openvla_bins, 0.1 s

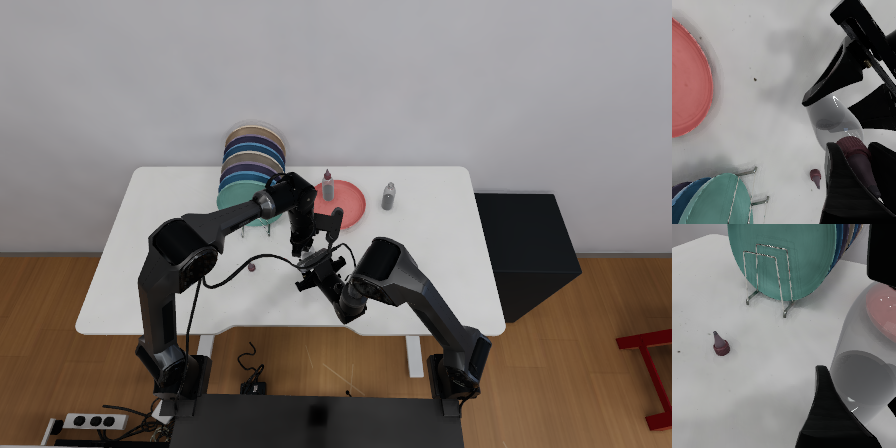R -74 99 1010, -49 -43 76, 84 -47 28, 38. L -77 50 937, 1 54 84, -19 83 -52, 21. Camera 1011, -1 -53 -85

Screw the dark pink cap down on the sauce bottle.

128 128 128 128 128 128 0 128 128 128 129 150 164 26
